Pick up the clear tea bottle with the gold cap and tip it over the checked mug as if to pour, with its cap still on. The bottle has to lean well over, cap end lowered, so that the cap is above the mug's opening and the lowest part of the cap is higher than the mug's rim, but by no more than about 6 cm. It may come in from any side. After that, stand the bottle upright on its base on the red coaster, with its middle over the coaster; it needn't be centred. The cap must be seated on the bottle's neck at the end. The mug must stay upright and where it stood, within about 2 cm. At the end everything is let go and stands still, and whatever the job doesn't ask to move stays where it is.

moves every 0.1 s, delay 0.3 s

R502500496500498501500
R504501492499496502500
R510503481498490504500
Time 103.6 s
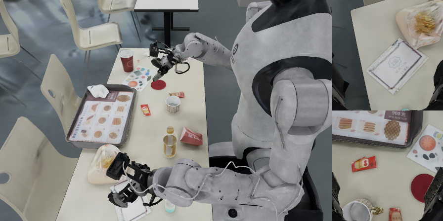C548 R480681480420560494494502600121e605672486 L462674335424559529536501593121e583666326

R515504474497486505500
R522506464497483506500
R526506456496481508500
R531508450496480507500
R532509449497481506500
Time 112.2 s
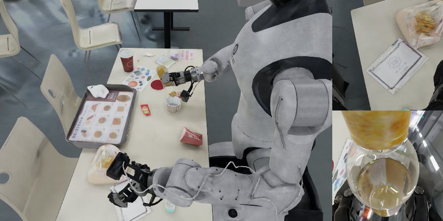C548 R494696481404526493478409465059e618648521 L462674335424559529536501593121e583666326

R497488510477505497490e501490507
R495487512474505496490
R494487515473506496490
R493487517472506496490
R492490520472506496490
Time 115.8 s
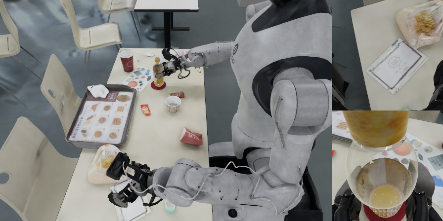C548 R482704510406525477476500597059e614658512 L462674335424559529536501593121e583666326

R500501500500500500540
R500500500500500500537
R500500500500500500517
R500500500500500500505
hold
hold
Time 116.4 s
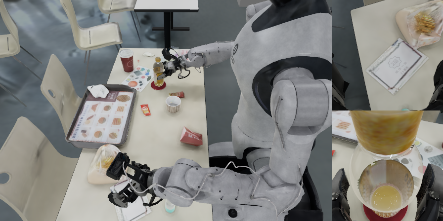C548 R482704510406526477476500597103e614657512 L462674335424559529536501593121e583666326

hold
R506498501
R512495503
R526488507
R537481510
R541477510
R541475509
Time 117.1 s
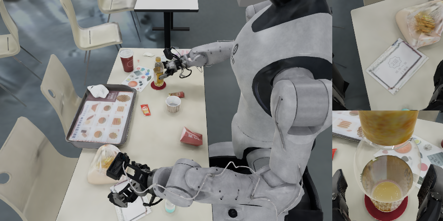C548 R487702511406525477477500597103e619654512 L462674335424559529536501593121e583666326

R529480506
R518487504
R508493501
R503498501
hold
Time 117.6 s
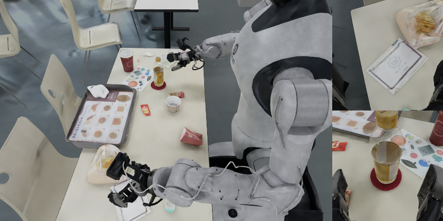C548 R503691515406525477476500597103e633645514 L462674335424559529536501593121e583666326

hold
hold
hold
hold
hold
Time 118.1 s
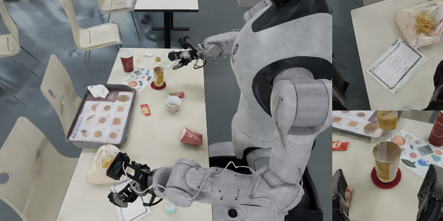C548 R503691515406525477476500597103e634643514 L462674335424559529536501593121e583666326

hold
hold
hold
hold
hold
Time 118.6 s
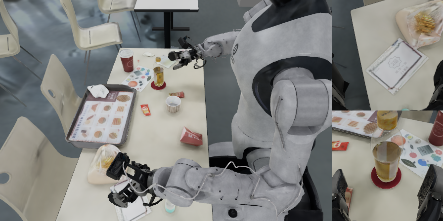C548 R503691515406526477476500597103e634643514 L462674335424559529536501593121e583666326

hold
hold
hold
hold
hold
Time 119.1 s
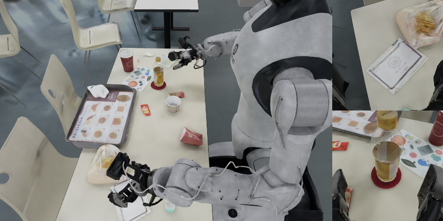C548 R503691515406526477476500597103e634643514 L462674335424559529536501593121e583666326

done
